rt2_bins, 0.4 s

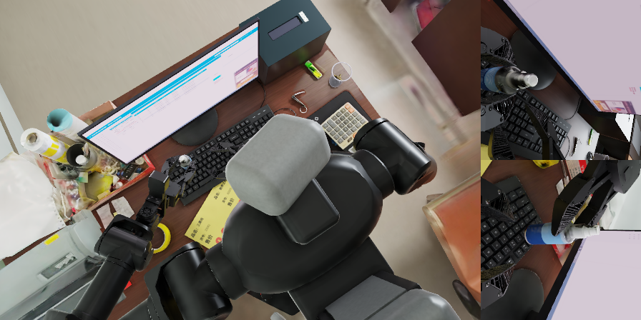R 285 71 92, 55 71 -43, 79 -61 0, 59. L 318 137 139, 48 -68 -56, -81 -58 1, 38. Camera 63 93 1232, 15 -9 -98, -54 -84 0

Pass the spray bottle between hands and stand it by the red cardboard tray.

0 126 125 130 128 128 128 91 135 171 124 128 130 162 255
